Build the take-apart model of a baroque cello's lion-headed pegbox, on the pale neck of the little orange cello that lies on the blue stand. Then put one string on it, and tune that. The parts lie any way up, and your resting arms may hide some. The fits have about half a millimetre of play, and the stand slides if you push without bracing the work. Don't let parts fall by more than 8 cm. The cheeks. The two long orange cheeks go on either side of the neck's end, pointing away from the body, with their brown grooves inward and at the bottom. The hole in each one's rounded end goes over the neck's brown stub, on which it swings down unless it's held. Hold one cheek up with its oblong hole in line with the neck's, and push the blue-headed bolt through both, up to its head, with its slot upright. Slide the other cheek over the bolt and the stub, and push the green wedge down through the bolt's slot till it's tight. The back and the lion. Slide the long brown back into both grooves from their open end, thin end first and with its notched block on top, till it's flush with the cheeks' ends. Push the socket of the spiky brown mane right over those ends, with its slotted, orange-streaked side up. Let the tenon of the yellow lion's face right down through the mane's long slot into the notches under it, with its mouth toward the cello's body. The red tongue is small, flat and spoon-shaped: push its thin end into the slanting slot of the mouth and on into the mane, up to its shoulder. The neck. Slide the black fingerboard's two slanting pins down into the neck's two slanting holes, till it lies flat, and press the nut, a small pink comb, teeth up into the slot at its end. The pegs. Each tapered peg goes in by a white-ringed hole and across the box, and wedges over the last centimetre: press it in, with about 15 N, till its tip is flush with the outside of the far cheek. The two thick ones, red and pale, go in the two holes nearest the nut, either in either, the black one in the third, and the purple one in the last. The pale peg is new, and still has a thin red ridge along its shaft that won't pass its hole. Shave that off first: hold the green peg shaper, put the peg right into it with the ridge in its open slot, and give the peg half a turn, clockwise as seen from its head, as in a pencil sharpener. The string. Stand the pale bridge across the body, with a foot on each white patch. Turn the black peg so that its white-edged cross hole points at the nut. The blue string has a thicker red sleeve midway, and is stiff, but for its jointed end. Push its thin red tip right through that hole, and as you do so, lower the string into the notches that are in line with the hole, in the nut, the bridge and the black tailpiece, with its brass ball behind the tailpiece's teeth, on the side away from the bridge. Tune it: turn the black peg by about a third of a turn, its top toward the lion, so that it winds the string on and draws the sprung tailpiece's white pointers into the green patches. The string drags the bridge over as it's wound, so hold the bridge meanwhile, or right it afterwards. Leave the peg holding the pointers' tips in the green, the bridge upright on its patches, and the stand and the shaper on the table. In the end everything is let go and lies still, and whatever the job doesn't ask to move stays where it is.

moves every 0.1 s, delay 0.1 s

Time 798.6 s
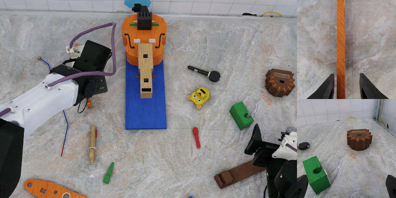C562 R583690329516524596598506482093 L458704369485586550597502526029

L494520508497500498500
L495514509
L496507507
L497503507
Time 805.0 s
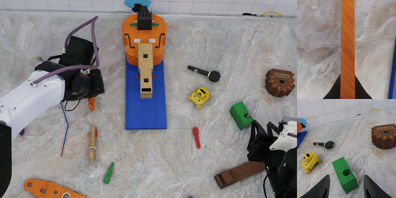C562 R568680335481529594594534508040 L469692363529584546593465505009

R430455513493465535500 L556419486517527455492
R431452512494465534500 L555424482516527456492
R432449512494465534500 L553423480516528456492
R433445511495464534500 L552418479517527455492
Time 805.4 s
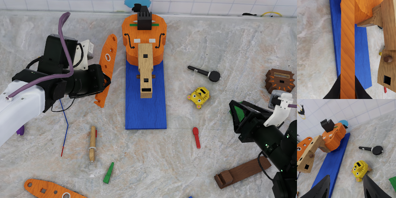C562 R552669340450524583575559529040 L480681358563565542576436486009

R435441510497465534500 L551411477518528454492
R437436510499465533500 L550407474519528454492
R439435509501466532500 L546408470519528456492
R443435508502467531500 L543411466519527458492
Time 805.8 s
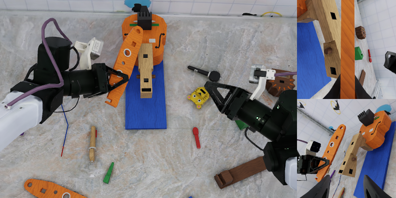C562 R534657347422508562541581541040 L492667354590531531540414469009

R451443506502471527500 L537424467517525464492
R458451504502475522500 L534439467514523469492
R469462503503482516500 L527464475508518479492
R476471503504487511500 L520482481504513486491
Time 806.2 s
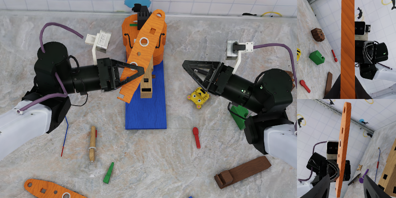C562 R521647352410489542510589544040 L502652348599498515505410457009

R485480500504492507500 L513485486504508491491
R491484498504495504500 L508486489504506494492
R495486497504497502500 L506487490504504496492
R496488498504497502500 L506489491504504497491
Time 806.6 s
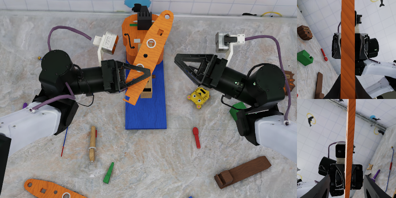C562 R519645353409486539505589544040 L503651347599494511499410456009

R496488498504497502500 L506492492503503498492
R496488498504498501500 L506493492503503498491
R497491499503498501500 L505494494503503499491
R498496499 L503496496
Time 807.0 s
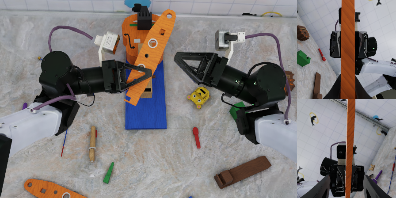C562 R518643352408484536503588547040 L505649345599492509497411455009

R499498500 L501497499
L501498500
L501498501
hold
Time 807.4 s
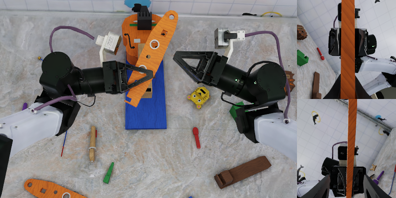C562 R518642352408483536502588548040 L505649344599492508496411454009

L500498501
L500498501
L500498501
L500498501
L500498501
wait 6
